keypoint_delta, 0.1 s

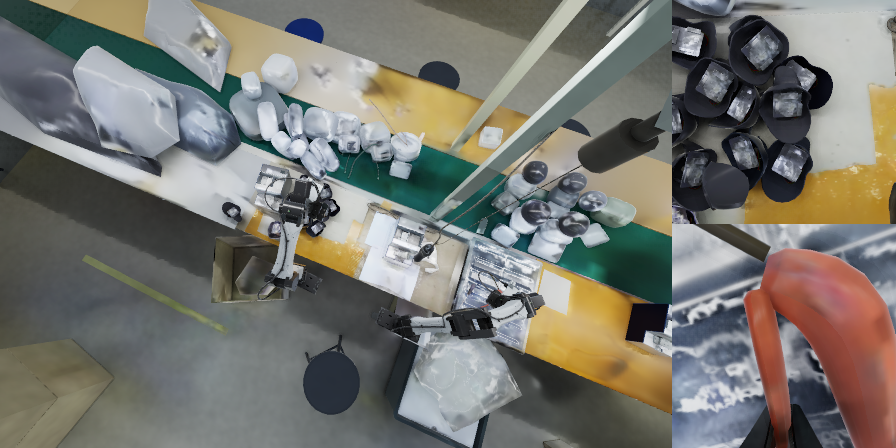R 723 1266 -8, 7 99 8, 75 0 -66, 7. L -76 1042 373, 21 89 41, 91 -2 -42, 98. Camera 1343, 2 96 27, 100 -2 0

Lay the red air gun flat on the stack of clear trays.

R500502499504499498493500508 L500500500
